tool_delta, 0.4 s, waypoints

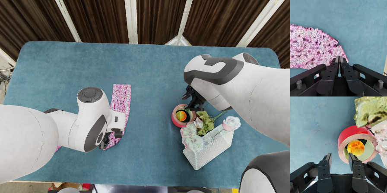R 188 759 263, -36 93 -4, 10 -1 -99, 35. L -151 806 104, -1 96 -27, -1 -27 -96, 1. Camera 846, 1 94 35, 100 -1 0

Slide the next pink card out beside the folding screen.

R498502499500500500500 L508498507497501501499
